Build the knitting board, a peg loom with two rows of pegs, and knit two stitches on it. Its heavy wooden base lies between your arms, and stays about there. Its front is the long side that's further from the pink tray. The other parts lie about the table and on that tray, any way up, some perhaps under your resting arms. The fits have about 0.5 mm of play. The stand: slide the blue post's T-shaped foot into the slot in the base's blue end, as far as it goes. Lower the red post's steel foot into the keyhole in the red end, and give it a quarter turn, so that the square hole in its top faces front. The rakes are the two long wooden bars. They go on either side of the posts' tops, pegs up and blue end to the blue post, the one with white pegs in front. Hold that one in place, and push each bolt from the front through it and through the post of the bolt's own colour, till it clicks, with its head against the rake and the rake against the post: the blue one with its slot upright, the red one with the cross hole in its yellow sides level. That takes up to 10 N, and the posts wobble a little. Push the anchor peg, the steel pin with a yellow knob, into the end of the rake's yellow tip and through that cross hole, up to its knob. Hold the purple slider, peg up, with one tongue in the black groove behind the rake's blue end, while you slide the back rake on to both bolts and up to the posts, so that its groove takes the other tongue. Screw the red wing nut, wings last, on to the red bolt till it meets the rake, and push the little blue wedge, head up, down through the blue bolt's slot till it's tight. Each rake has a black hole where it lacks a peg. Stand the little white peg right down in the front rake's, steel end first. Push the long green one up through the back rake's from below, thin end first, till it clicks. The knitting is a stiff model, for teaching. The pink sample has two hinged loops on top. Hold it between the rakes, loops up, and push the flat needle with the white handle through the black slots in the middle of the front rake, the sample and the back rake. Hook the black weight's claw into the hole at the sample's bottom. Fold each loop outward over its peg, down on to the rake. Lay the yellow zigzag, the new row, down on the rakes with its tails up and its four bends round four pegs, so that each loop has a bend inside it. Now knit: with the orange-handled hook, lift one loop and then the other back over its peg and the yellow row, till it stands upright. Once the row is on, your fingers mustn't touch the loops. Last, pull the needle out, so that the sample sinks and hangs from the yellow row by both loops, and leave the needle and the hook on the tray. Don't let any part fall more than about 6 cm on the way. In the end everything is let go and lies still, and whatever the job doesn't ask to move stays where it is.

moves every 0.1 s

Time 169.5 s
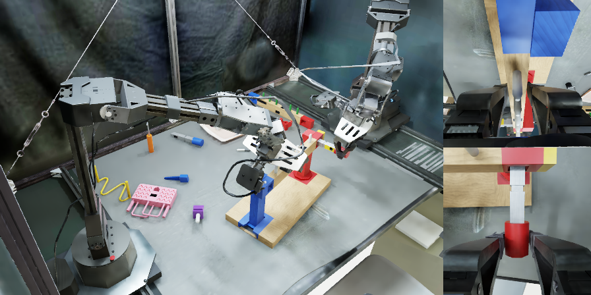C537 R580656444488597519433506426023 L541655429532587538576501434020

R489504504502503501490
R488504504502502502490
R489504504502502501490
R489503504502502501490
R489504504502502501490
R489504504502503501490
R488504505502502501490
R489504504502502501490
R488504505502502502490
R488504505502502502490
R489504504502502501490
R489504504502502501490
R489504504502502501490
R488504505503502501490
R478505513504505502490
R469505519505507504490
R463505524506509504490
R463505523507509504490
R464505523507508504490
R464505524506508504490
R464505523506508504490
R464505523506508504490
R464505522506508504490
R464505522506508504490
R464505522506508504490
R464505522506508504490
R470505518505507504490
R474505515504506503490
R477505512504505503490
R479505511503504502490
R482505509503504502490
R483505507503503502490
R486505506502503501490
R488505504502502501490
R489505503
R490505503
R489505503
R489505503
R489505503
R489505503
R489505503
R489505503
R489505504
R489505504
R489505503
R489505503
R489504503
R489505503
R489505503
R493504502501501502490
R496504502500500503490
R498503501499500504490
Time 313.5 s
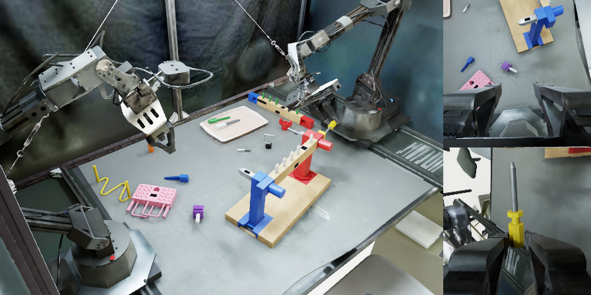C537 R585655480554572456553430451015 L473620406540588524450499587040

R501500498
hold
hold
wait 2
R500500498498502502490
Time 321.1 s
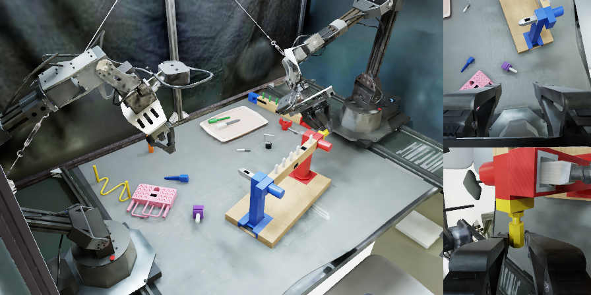C537 R577656468547571447553430453015 L473620406540588524450499587040

R495499496
R496499497
R497500497
R496499497
R497499497
R497499498
R497499497
R497500497
R497499497
R497499497
R497499497
R496499497
R498500499
R500501500501500500490
R500501500501500500518
R500501500501500500518
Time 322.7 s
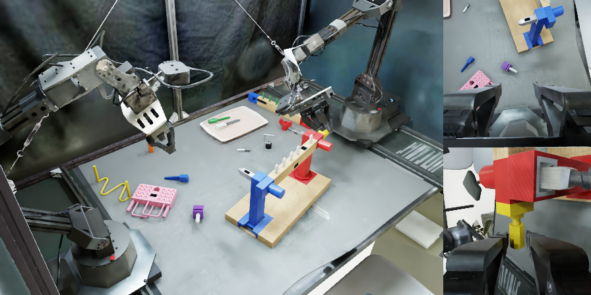C537 R576656468547571448553430452024 L473620406540588524450499587040

R500501500500500500514
hold
hold
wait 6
R493491505 L503497504497493502500
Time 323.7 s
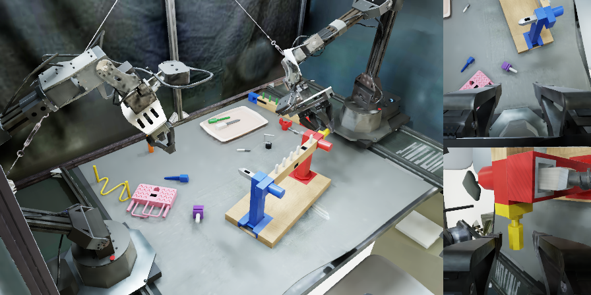C537 R576656468547571448553430452031 L473620406540588524449500586040

R487483510 L505493508494485504500
R482472515501500502500 L508500507494484506495
R481466516503500503500 L510508504495485506495
R484466514503500504500 L510510501496488505500
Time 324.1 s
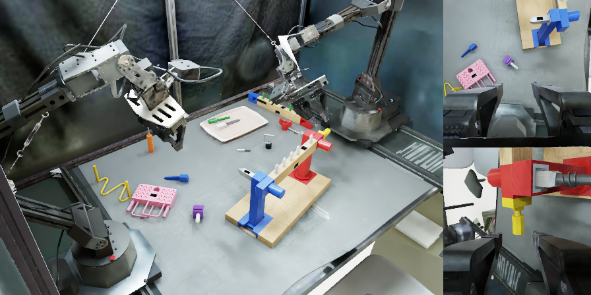C537 R571648472548572449553431451031 L476621408529593524433502574036

R492463514506500509500 L510515501498487506500
R501460515510500513500 L510520501498485507500
R504467512509499512500 L508518500499489506500
R508469511509500514500 L508523500501487507500
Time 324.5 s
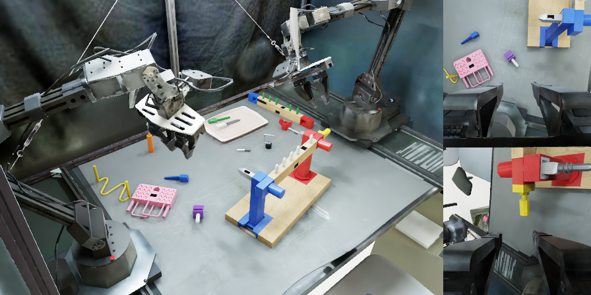C537 R571637477539581457560442445031 L479627408519595525421499561036

R510468513511501517500 L509529500502483508500
R513466515511503520500 L510535498504482508500
R515467516511504521500 L509536499507481507500
R514469519509506521500 L508537498510482506500
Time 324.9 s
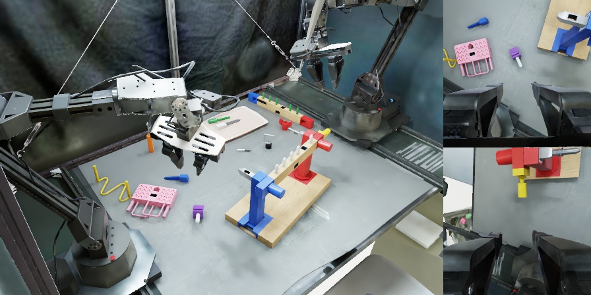C537 R576627483519593468568464436031 L484639407503595532408490539036

R513470520507507522500 L507538498511483505500
R511473521505508522500 L505539498514484503500
R511476521503509522500 L503539499516485502500
R510482523501510521500 L503538500517488499500
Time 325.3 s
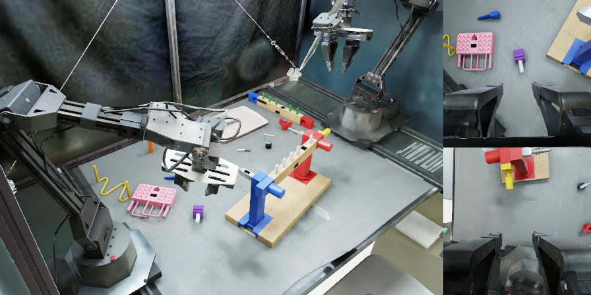C537 R581617490491596473568486428031 L486653405492589546403483515036

R509487523500510521500 L502538500518489497500
R506504521499509518500 L501538502519492495500
R504518518498507516500 L499539503520494493500
R500517512499505510500 L499524503514497495500
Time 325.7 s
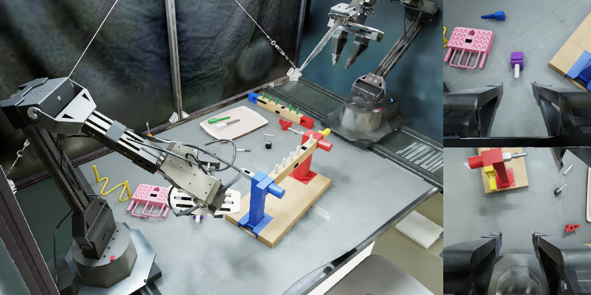C537 R585618497469591472563498423031 L488667405491578562401489500036

R497509505500503504500 L497521505511500495500
R497504501 L496522507510500494500
R497502500 L495523506509500494500
R496502500 L496517505508501495500
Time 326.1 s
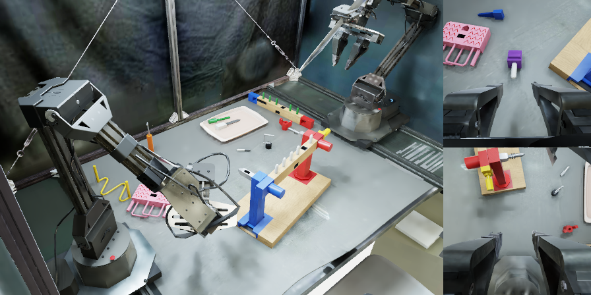C537 R585619498467590472563499422031 L487676406495571570400496497036

R496502500 L496512507505501497500
R496502500 L495510508504502499500
R497502500 L494508508503501499500
R496502500 L494507508
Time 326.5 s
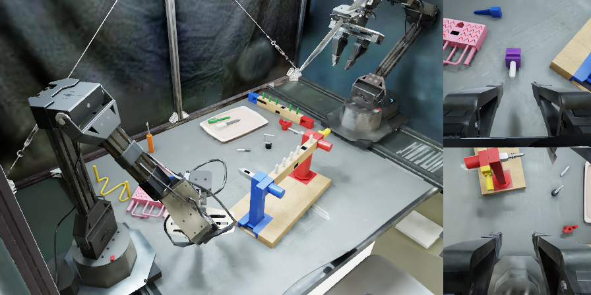C537 R585619498467590472563499422031 L487680407498569572400499498036

R496502500 L495505508
R496502500 L495504508502500499500
R497502500 L494505508
R496502500 L494504508
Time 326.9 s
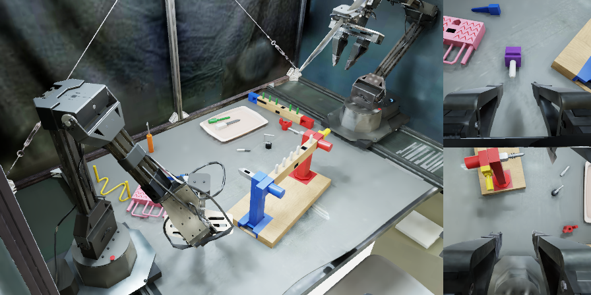C537 R585619498467590472563499422031 L487683409499569573400500499036

R496502500 L495501507
R496502500 L495499505
R496502500 L495498504
R496502500 L495498504
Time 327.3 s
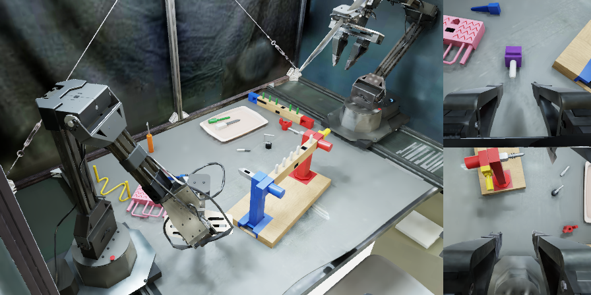C537 R585619498467590472563499422031 L487683409499569573400500499036

R496502500 L495497504
R496502500 L495497504
R496502500 L496497504
R496502500 L497497503
R496501500 L497497503
R496502500 L497497503
R496502500 L497497503
R496502500 L497497503
R496502500 L497497503
R496502500 L497498503
R497502500 L497498503
R497502500 L497498503
R496502500 L497497503
R496502500 L497503508
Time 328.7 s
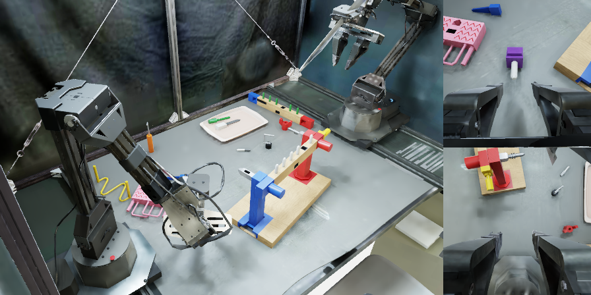C537 R585619498467590472563499422031 L486683410499568573400500499036

R496502500 L497507513
R496502500 L497506512
R496502500 L498506511
R496502500 L497506511
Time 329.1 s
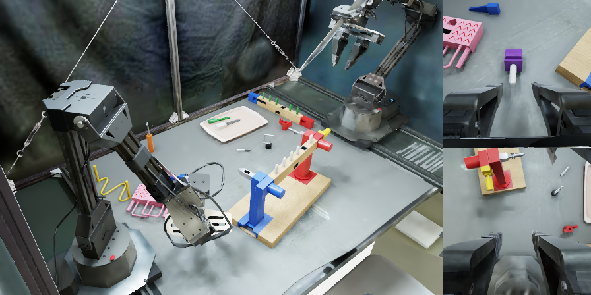C537 R585619498467590472563499422031 L486686413499568573400500499036

R497502500 L496506511
R496502500 L496504509
R496502500 L496503508
R496502500 L497504508
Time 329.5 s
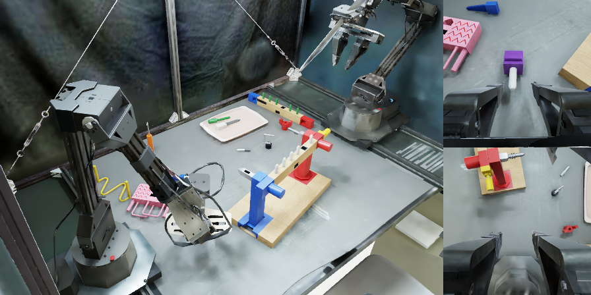C537 R585619498467590472563499422031 L486688415499568573400500499036

R496502500 L497504508
R497502500 L496504508
R497502500 L496502506
R496502500 L496500504
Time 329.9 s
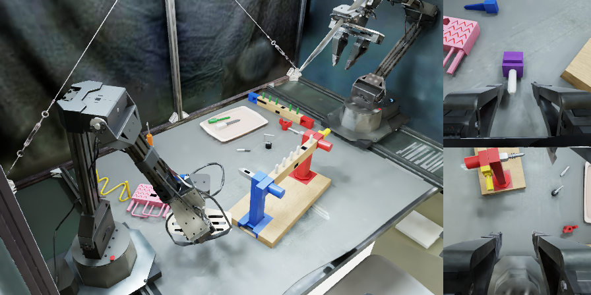C537 R585619498466590472563499422031 L486690417499568573400500499036

R496502500 L496499503
R496502500 L495499503
R496502500 L496499503
R496502500 L496499502
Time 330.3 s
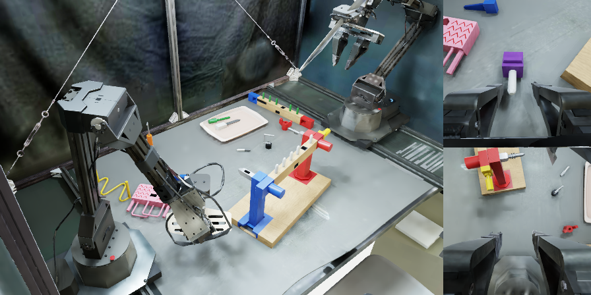C537 R585619498466590472563499422031 L486690417499568573400500499036

R496502500 L496498502
R496502500 L497498502
R496502500 L495498502
R497502500 L497498502
R496502500 L497498502
R496502500 L497498502
R496502500 L496498502
R496502499 L496498502
R497502500 L496498502502499500500
R496502500 L496497503
R496502500 L496498502
R496502500 L497498502
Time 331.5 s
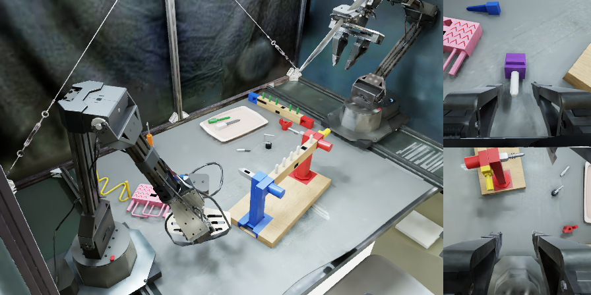C537 R585619498466590472563499422031 L486690418499567574400500498036

R496502500 L498498501
R496502500 L498498501
R497502500 L498498501
R497502500 L498498501
R497502500 L498498501
R497502500
R498502499
R498502499
R498502499
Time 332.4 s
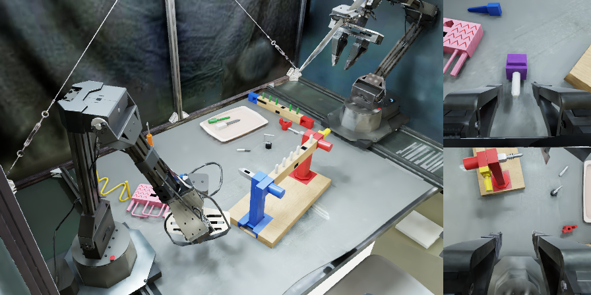C537 R585619498466590472562499421031 L485690418498567574400500498036

R498502500
hold
R498501500
R498501500
R498501500
R498501499
R498501500
R498501500 L501500500500500500465
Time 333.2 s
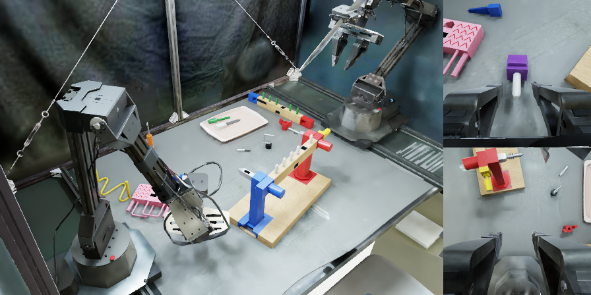C537 R585619498466590472562499421031 L485689418499567574400500498029

R498501500 L500500500500500500465
R498501500 L500500500500500500480
R498501500 L501500500500500500492
R499501500 L500500500500500500492
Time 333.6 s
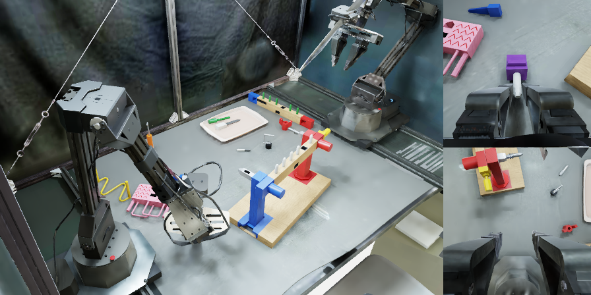C537 R584619498466590473562499421031 L485689418499567574400500498009

L500500500500500500492
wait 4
L501489500
L502477499
L503461500
L507450501501500499492
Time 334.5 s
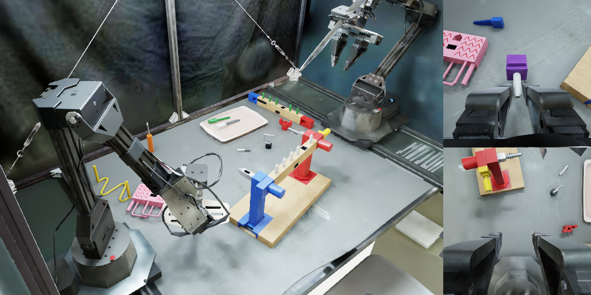C537 R584619498466590473562499421031 L485680418498566575400499499009

L510447502500503505492
L514447502499506511492
L514456503498507515492
L513464504498508516492
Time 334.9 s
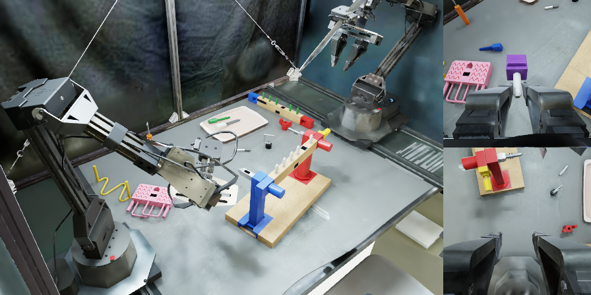C537 R584620498466590473562499421031 L488664419495567574402483508009

L513472504497509517492
L513474504496509517492
L512477504495509517492
L513479504495509516492
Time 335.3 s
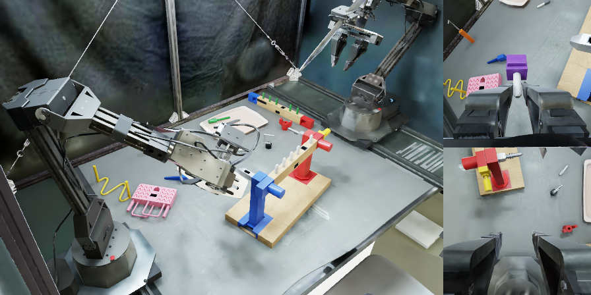C537 R584620498466590473562499421031 L491655420488569572411461522009

L514481504494509515492
L514482505494510516492
L513483505494510515492
L513483505494510515492
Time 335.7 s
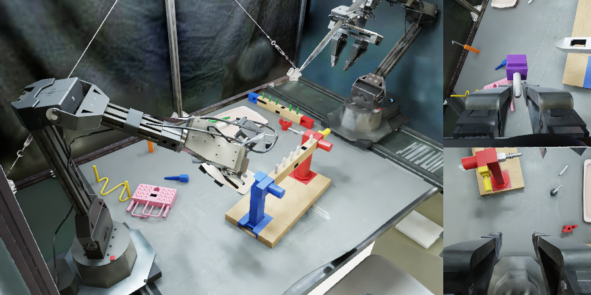C537 R584620498466590473562499421031 L494650421482571568426445538009

L514484505493510514492
L514485505492510514492
L514485506492511513492
L514486506492511513492
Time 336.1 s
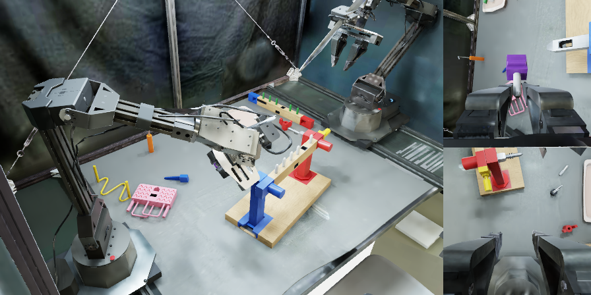C537 R584620498466590473562499421031 L497645423477573564445436554009

L514486506491511513492
L514486506491511512492
L514487506491512511492
L513488507491512511492
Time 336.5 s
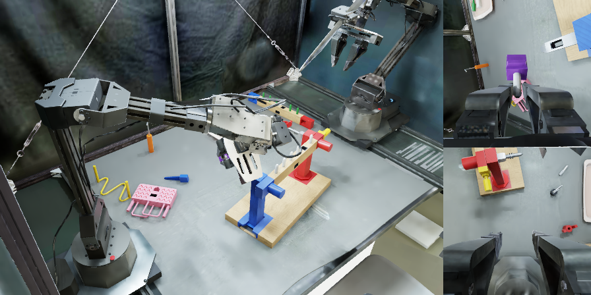C537 R584620498466590473562499421031 L500642424473576559468435569009

L514489506490512511492
L514489507490512511492
L514489507490512510492
L514490507490513509492
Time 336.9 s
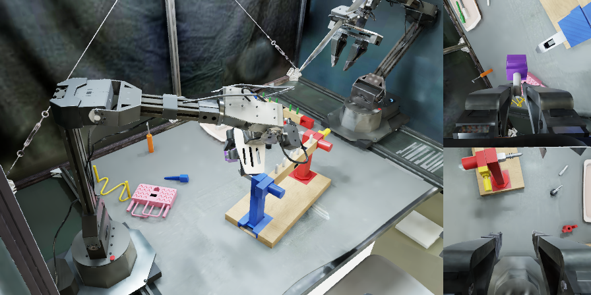C537 R584620498466590473562499421031 L504639426469579553491442581009

L513491507490513509492
L514491507490513509492
L514492507489513508492
L514492507489514508492
